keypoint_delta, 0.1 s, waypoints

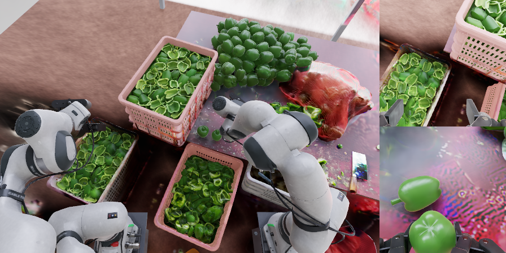R 254 1148 693, 38 87 32, 67 -1 -74, 56. L -405 796 428, 2 89 45, 100 -3 2, 89. Camera 1186, -1 88 48, 100 1 0

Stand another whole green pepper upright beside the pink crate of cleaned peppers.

R530462484482529413429526470
